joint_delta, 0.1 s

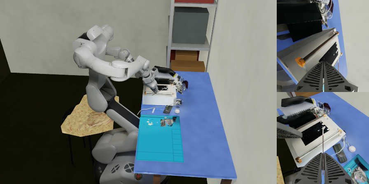R joints 11 -30 -107 -118 109 -42 -24, 401 138 155, 17 47 -86, 94 -34 0, 4. L joints 149 11 -21 -155 -114 9 42, 334 259 127, 75 -14 -64, 63 -12 77, 0. Camera 842 -1464 1286, -28 78 -56, 94 34 0

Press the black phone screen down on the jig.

R524420491459463484550496 L500501500499500499502500
